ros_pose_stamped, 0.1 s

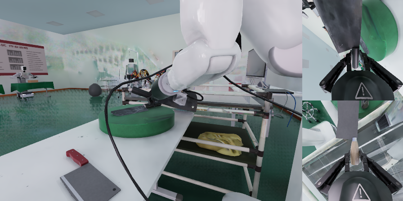R 309 -375 239, 0 26 -96, 93 -35 -9, 35. L 281 180 206, 74 -61 -29, 5 49 -87, 31. Camera -98 709 306, 57 -80 -19, -82 -58 -2
right_pose: {position: {x: 0.3091, y: -0.3753, z: 0.2386}, orientation: {x: -0.817, y: -0.561, z: -0.077, w: 0.109}}
right_gripper: {position: 0.0347}
left_pose: {position: {x: 0.2814, y: 0.1801, z: 0.2057}, orientation: {x: -0.184, y: 0.783, z: -0.473, w: 0.360}}
left_gripper: {position: 0.0306}

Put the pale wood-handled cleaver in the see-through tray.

right_pose: {position: {x: 0.3076, y: -0.4082, z: 0.2393}, orientation: {x: -0.839, y: -0.526, z: -0.094, w: 0.106}}
right_gripper: {position: 0.0000}
left_pose: {position: {x: 0.2814, y: 0.1802, z: 0.2055}, orientation: {x: -0.184, y: 0.783, z: -0.473, w: 0.361}}
left_gripper: {position: 0.0000}
